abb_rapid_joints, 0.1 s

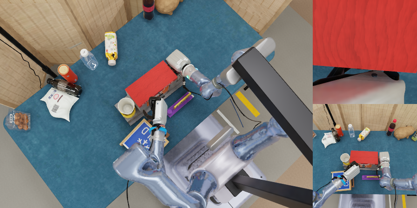R joints 81 -81 4 -97 12 68 -49, 484 -176 92, -1 0 -100, 100 5 -1, 32, tips -2 74 130, 0 128 137, -11 89 83, -29 88 79, -49 93 78. L joints -94 -75 28 -129 45 90 88, 399 69 214, 69 21 -69, 31 -95 2, 44, tips 8 63 135, 10 128 142, 16 85 84, 33 86 78, 51 92 73. Camera 204 194 1292, 16 -15 -98, -66 -75 1
T_ROB_R: MoveAbsJ [81.0,-80.6,4.4,-96.7,11.9,67.7,-48.7], vmax, fine, tool0;
T_ROB_R: g_MoveTo 32.0;
T_ROB_R: Set_thumb [-1.8,74.2,130.2];
T_ROB_R: Set_index [0.1,128.2,136.5];
T_ROB_R: Set_middle [-11.3,89.3,82.7];
T_ROB_R: Set_ring [-29.5,88.4,79.4];
T_ROB_R: Set_little [-48.8,93.4,78.2];
T_ROB_L: MoveAbsJ [-94.3,-75.0,28.1,-128.8,44.7,90.5,87.8], vmax, fine, tool0;
T_ROB_L: g_MoveTo 44.1;
T_ROB_L: Set_thumb [7.8,62.6,134.8];
T_ROB_L: Set_index [9.8,127.5,142.1];
T_ROB_L: Set_middle [15.6,85.2,84.1];
T_ROB_L: Set_ring [32.9,86.3,77.5];
T_ROB_L: Set_little [51.3,92.5,73.4];

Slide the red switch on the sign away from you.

T_ROB_R: MoveAbsJ [81.3,-80.4,4.7,-94.8,12.4,65.9,-49.2], vmax, fine, tool0;
T_ROB_R: g_MoveTo 30.3;
T_ROB_R: Set_thumb [-1.8,73.6,130.3];
T_ROB_R: Set_index [0.1,128.8,136.7];
T_ROB_R: Set_ring [-29.5,88.4,79.6];
T_ROB_L: MoveAbsJ [-91.0,-69.1,32.8,-128.9,50.6,87.6,81.5], vmax, fine, tool0;
T_ROB_L: g_MoveTo 55.8;
T_ROB_L: Set_thumb [7.8,61.8,134.9];
T_ROB_L: Set_index [9.7,128.4,142.3];
T_ROB_L: Set_ring [33.0,86.2,77.7];
T_ROB_L: Set_little [51.2,92.5,73.3];
